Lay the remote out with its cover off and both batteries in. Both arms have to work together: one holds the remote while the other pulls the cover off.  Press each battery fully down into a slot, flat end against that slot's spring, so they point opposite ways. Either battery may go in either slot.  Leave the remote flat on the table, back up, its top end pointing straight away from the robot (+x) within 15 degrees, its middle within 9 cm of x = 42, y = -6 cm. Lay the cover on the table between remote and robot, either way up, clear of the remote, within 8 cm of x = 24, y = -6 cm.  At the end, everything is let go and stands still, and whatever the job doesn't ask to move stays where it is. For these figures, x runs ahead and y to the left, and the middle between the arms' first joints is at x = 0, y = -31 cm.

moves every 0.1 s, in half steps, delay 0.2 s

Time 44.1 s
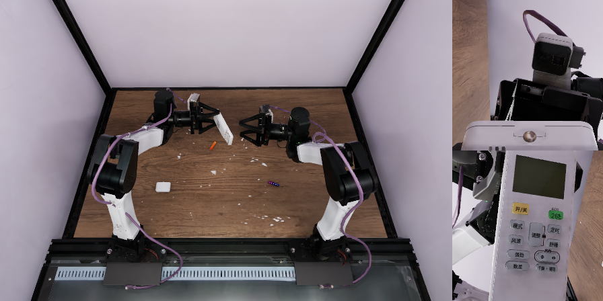C558 R514678386402506519510597522080 L492684399598516514515401509053

R580638433511510381500 L485596454429466559490
R581640427508496371500 L481604452428468565490
R578616425509474369460 L479600453433474572490
R569600420508458371460 L477592456438478575490
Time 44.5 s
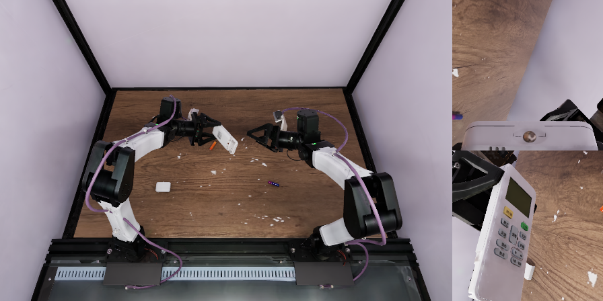C558 R524690382417544535553580527080 L491697393588544517534416543053

R563594419500444380464 L475596456440484581490
R562596420491438387489 L470616448436486588490
R561596427483430393493 L464620442436490590490
R560588428480426398500 L461612440439494590490
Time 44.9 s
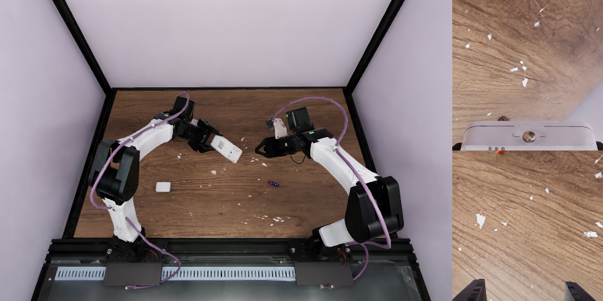C558 R530701375448581525581537546031 L491708389566575508554445564053

R558574432476420405500 L460594445449496577490
R554566434473416411500 L460580449457496567490
R550554441471420423500 L460564456468496551490
R548546445468426431500 L468548468477496535490
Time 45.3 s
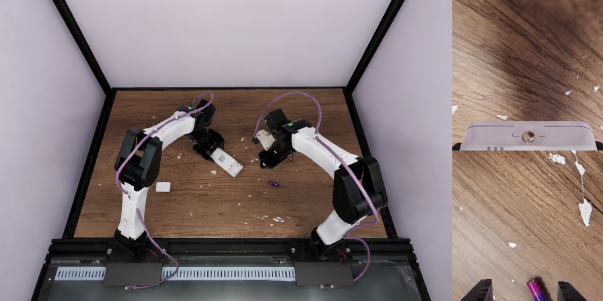C558 R535713369485599506569506572030 L489725384535593488568484572053

R543530453473444447500 L476532477487496523490
R536516461477456459500 L483522486492496514490
R530504469483474474500 L491514488492496509490
R524496475487486483500 L492512486493496508490
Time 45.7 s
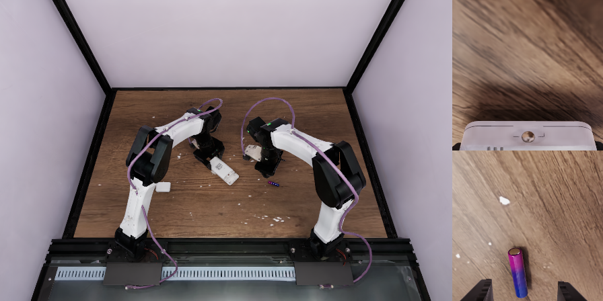C558 R538721365511599496544499590030 L486731381523596482569497572053

R518494476488492489500 L494512487492496507490
R514494476489496491500 L494510487493496508490
R512494475491498492500 L494510487492496507490
R511494476490498494500 L494508487494496506490
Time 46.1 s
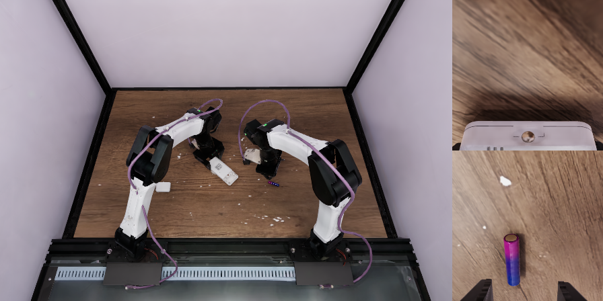C558 R540721364516599496538498592030 L486731381523596482569497572053

R510496478490500494500 L494508487493496505490
R507496483493500496500 L494506490494498506490
R503498490 L494506490495498504490
R500500496 L494506490495500504490
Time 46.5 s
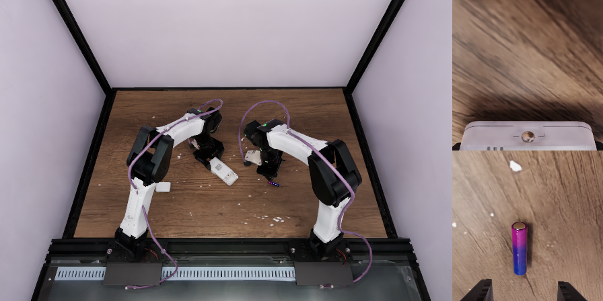C558 R541720362519598492537500593030 L486732381522596482568498574053

L495506493
L495506493
L497506494
L497504494
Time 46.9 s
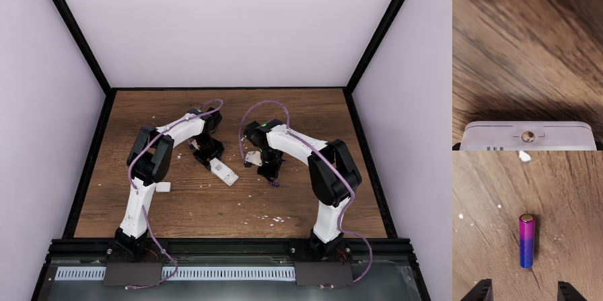C558 R541720361520598491537501593030 L486732381522596481567499574053

L496504495
L496504495
L498504496
L498504496
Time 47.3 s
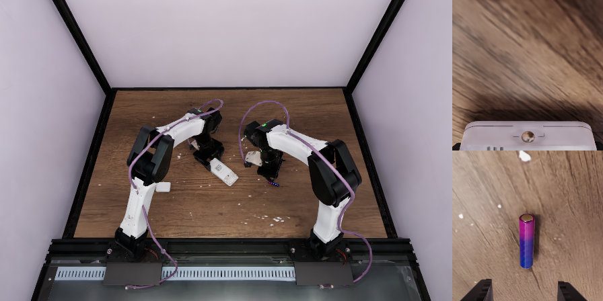C558 R541720361520598491537501593030 L486732380522596480567500574053

L498504496
L498504496
L498504496
L497504498
L498504499
L498504499
L498504499
L498504499
L498504499
R501510498 L498504499
R501520498 L498504499
R504536498 L498504499
R506546494 L498504499
R509550489 L498504499
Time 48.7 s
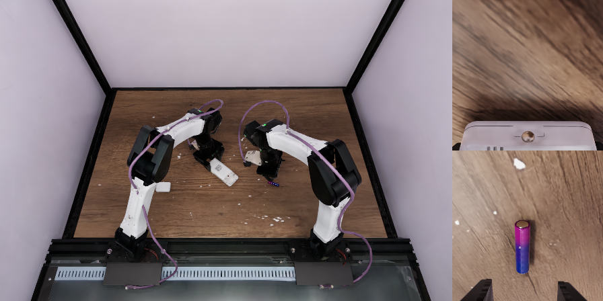C558 R540721363518598493537500593030 L486732380522596480567500574053

R508540491 L498504499
R507534492
R507528492 L498504499
R508530491 L498504499
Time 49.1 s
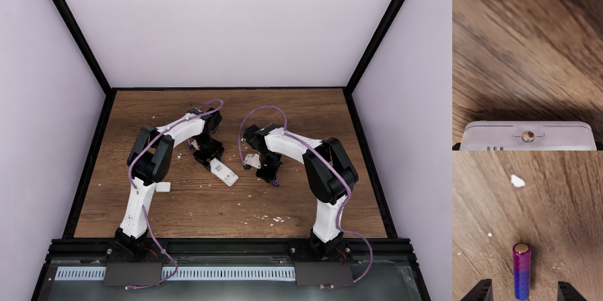C558 R540727362519598493537500593030 L486732380522596480567500574053

R509530489 L498504499
R509528489 L498504499
R509524489 L498504499
R509522489 L498504499
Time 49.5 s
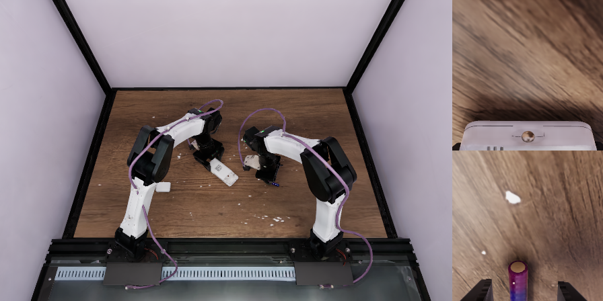C558 R540730363518598493537500593030 L486732380522596480567500574053

R510516487 L498504499
R511514485 L498502499
R511512485
R512510486495502497500 L498504499
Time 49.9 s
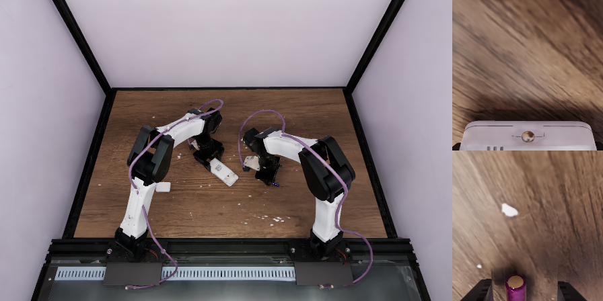C558 R540731363518598493537499593030 L486732380522596480567500574053

R511510485495502497500 L498504499
R511510485495502497500 L498502499
R510508487 L498502499
R507504492 L498504499
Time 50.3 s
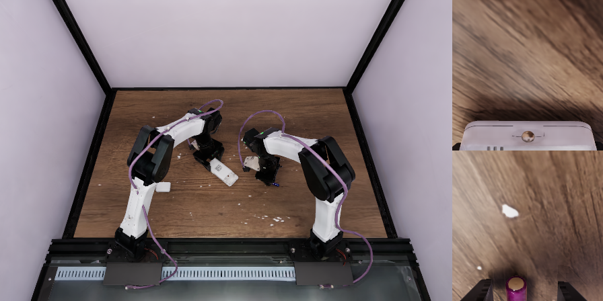C558 R541732362519598492537500593030 L486732380522596480567500574053

R504502498
L498502499
hold
L498504499
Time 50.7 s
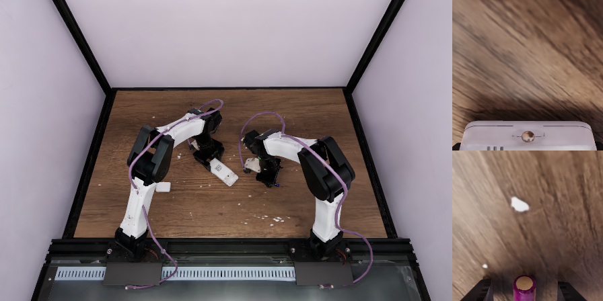C558 R541733361519598492538500593030 L486732380522596480567500574053

L498502499
R501500498500500500470 L498502499
R501500498500500500470
R501500498500500500484 L498504499
R500498500500500500492 L498502499
R500498500500500500492
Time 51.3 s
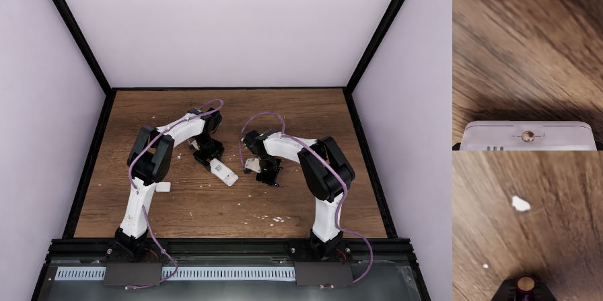C558 R541733361519598492538501593009 L486732380522596480567500574053

R500500500500500500492 L498504499
R500492500
R500486500
R497470501502506501492 L498502499
R495454501503512502492
R482438508511536504492
R466424519520556509492
R448418530532588516492 L498502499
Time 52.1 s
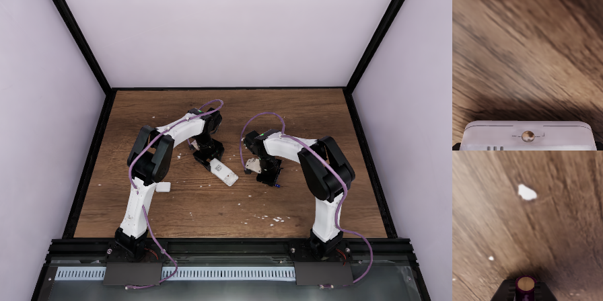C558 R542731360521597489545500589009 L486732380522596480567500574053

R436420530536610521492
R427430527534626524492
R421438528532636528492
R418444531528642532492
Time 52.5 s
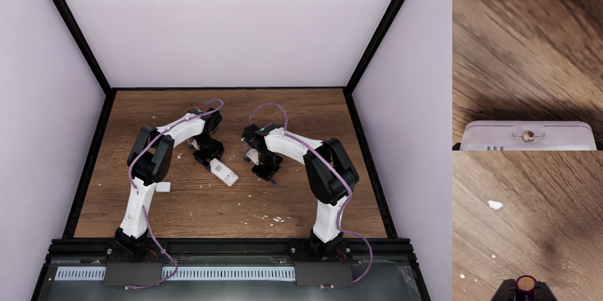C558 R536724363513599495577493563009 L486732380522596480567500574053

R416446537527646537492
R411448543525646540492
R408448548523646544492
R399454550519632543492
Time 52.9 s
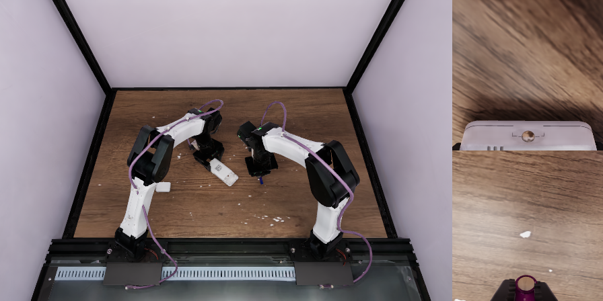C558 R528722364503600498600497502009 L486732380522596480567500574053

R393460554516620544492
R398476552515590539492
R406494547511566529492
R428514532507540520492
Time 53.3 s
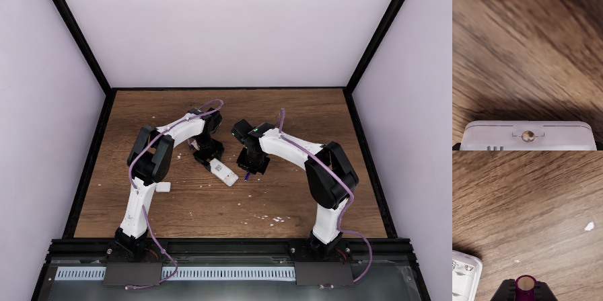C558 R517720368490599506584512447009 L486732380522596480567500574053

R445520524506522513492
R458510517507512508492
R463504511506506506492
R471504506504502505492
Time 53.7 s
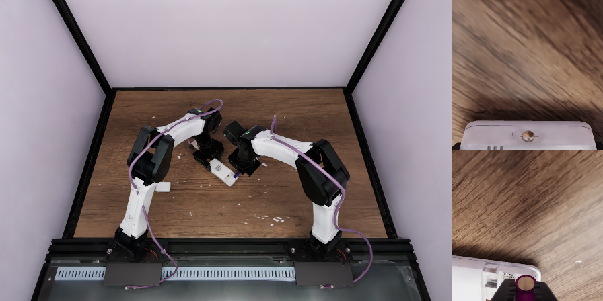C558 R511724370487599508574515434009 L486732380522596480567500574053

R474500508504500505492
R477492512506500506492
R480490511506500506492
R480490511506498506492
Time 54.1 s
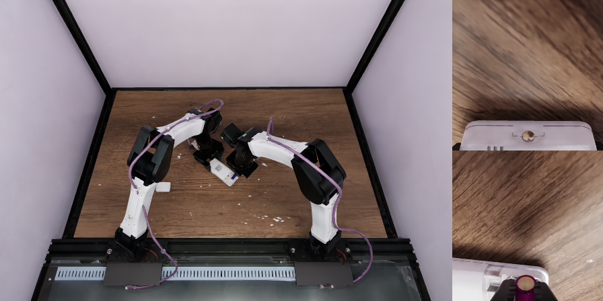C558 R509726369487599507573514433009 L486732380522596480567500574053

R480490511507498504492
R480490511507498504492
R482490511507498504492
R486488513507498504492
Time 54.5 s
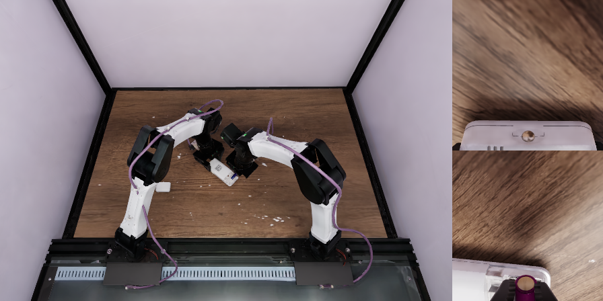C558 R509726369487599507573514433009 L486732380522596480567500574053

R490490513505500503492
R495492509
R500496504
hold
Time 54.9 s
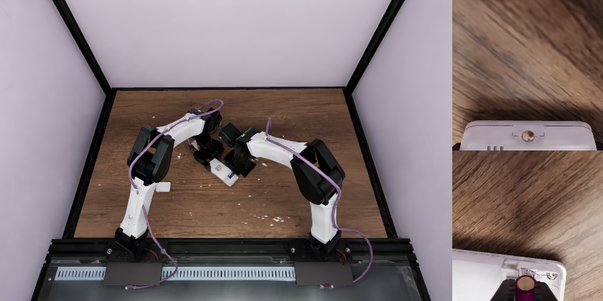C558 R507725370485598509573518434009 L486732380522596480567500574053

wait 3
R501500498
R498502496
R493504492
R490506490
R491512488498500499492
R494518490497500498492
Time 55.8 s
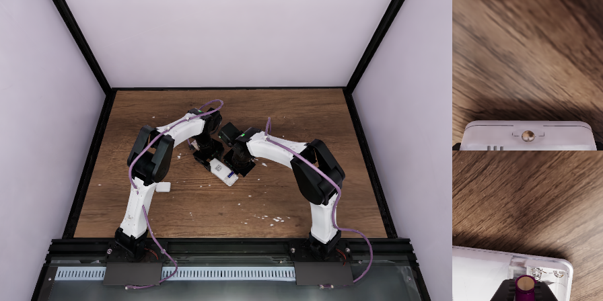C558 R506725370485598510573518434009 L486732380522596480567500574053

R500518493
R503520495495502497492
R504520493496502495492
R504520493496500495492
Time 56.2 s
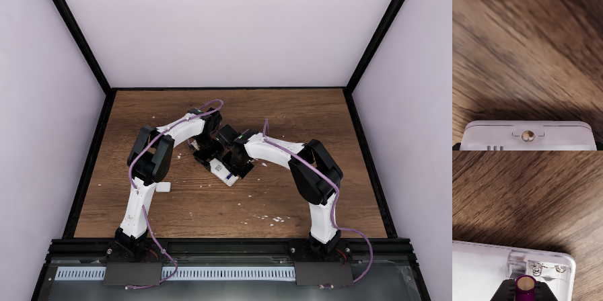C558 R505727369485599509573517434009 L486732380522596480567500574053

R504520493496500495492
R504518493
R503516495
R502514497
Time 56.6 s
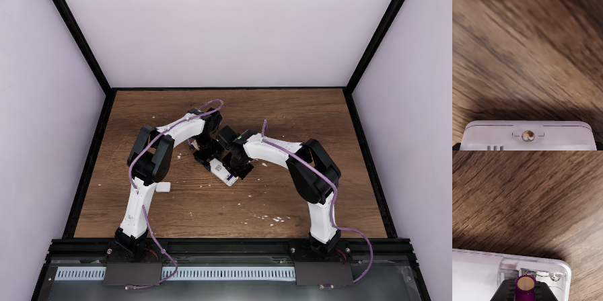C558 R506728368487599507573515433009 L486732380522596480567500574053

R500512496
R500510496
R500508496
R500508496
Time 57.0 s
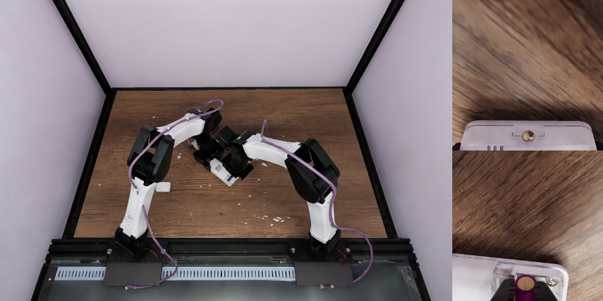C558 R506729368487599507573514433009 L486732380522596480567500574053

R500508496
R502508497
R502508497
R502508497
R501506498
R501506498
R501506498
R501506498
R501506498
R501506498
R501504498
R501504498
R501504498
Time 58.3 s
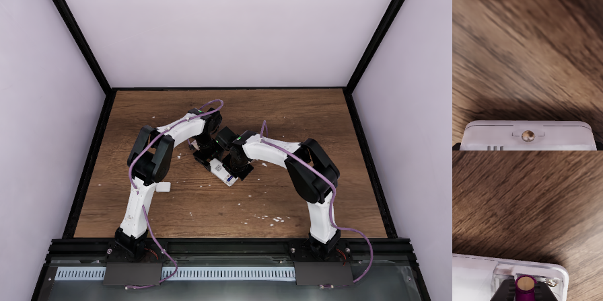C558 R506729368488599507573514433009 L486732380521596480568500574053

R501504498
R498504496
R492504493497496501492
R488504489499494502492
R482504487499492502492
R484504488499492502492
R487504490499494502492
R491504492499494502492
R491504492497494501492
R491502492496494502514
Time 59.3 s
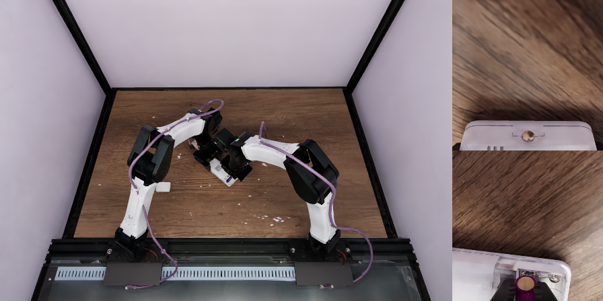C558 R505729368488599508574514435009 L486732380521596480568500573053

R491502492496496502500
R492502493
R496496495499496502490
R498494496
R499492495
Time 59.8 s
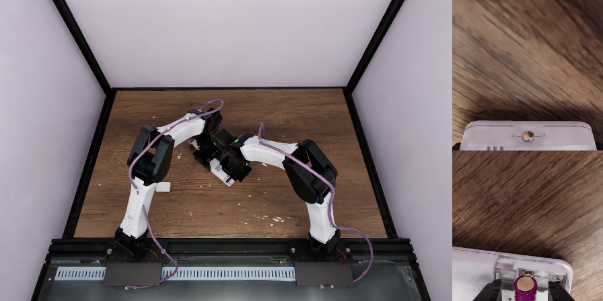C558 R504730368488599508575515435015 L486732380521596480569500573053

R506486494497498501507
R507478495497500501507
R512476500499500502505
R512474507
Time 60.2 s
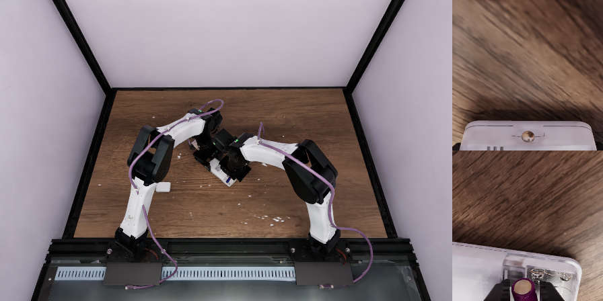C558 R504730367487599508575514436019 L486732380521596480569500573053

R514474508
R514474508
R514474508
R514474508
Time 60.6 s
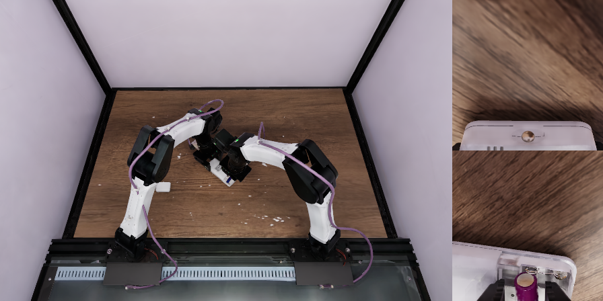C558 R504730367487599507576515436019 L486732380521596480569500573053

R514474508
R510474506
R509476508
R508480507
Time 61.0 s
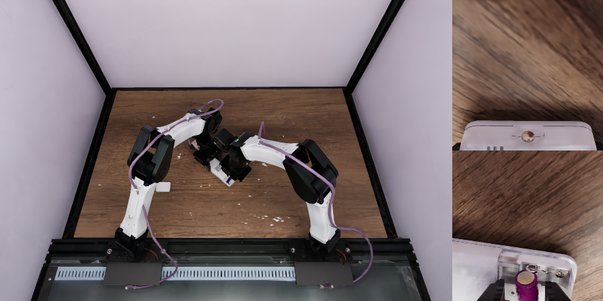C558 R504729367485599506576515437019 L486732380521596480569500573053

R504490505
R502498504
R501502503
R500502504
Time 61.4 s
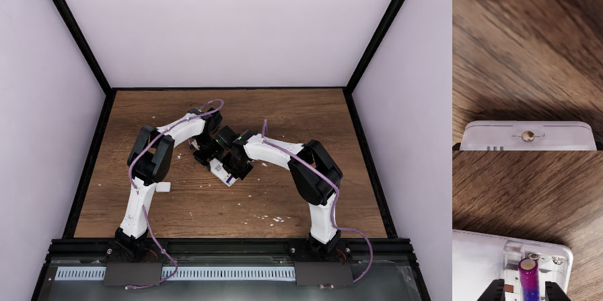C558 R504727367484599507575516436019 L486732380521596480569500573053

R500502504
R500502504
R500502504
hold
hold
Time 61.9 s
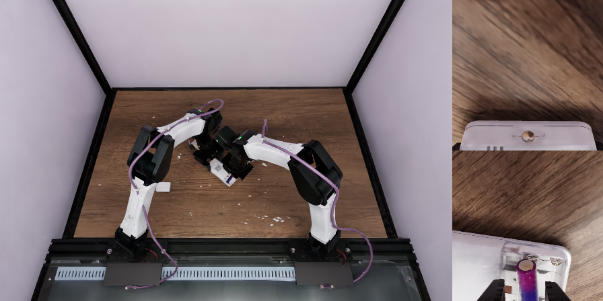C558 R505727367485599507575516436019 L486732380521596480569500573053

hold
R497504501500500500489
R497506501498500499489
R496510500498500499494
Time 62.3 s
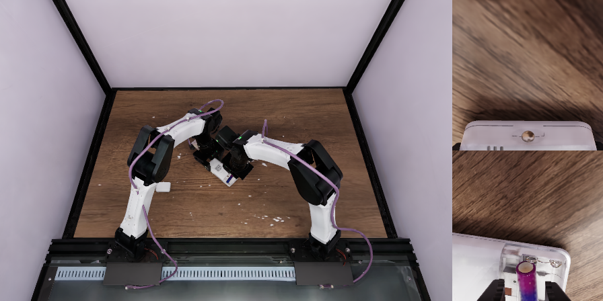C558 R505727367485599508575516436014 L486732380521596480569500573053

R497516501
R499522497
R503528495
R506534494
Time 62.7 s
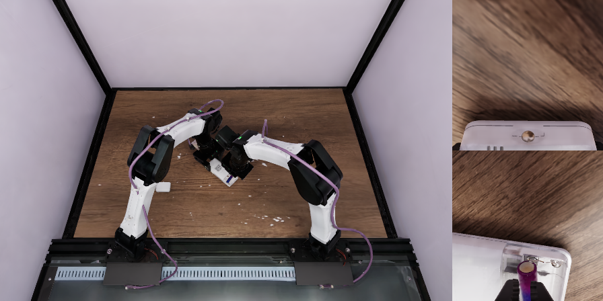C558 R505726368485599508575517436006 L486732380521596480569500573053

R508540491
R510540490
R508536491
R508534491
R510538487
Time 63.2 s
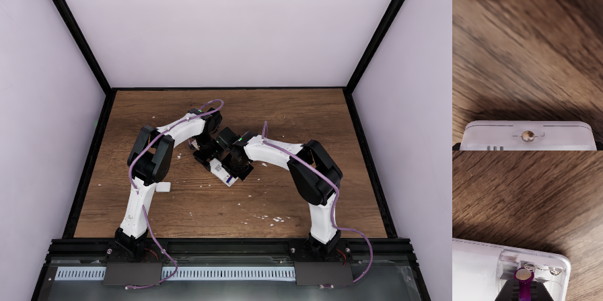C558 R505728368485598509575517436006 L486732380521596480569500573053

R513544485496500495500
R516550484496500495500
R516552484494500494500
R516552484494500494500
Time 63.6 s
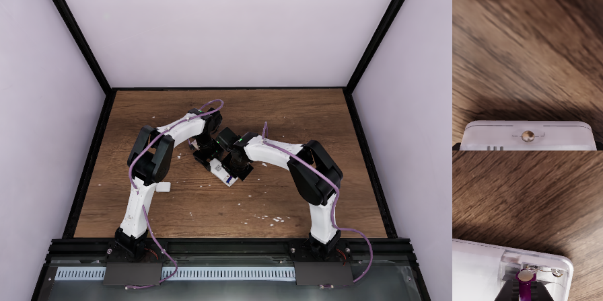C558 R505728368484598510575519437006 L486732380521596480569500573053

R516550484492500493500
R516550484492500493500
R513546485492500493500
R513542485492500493500
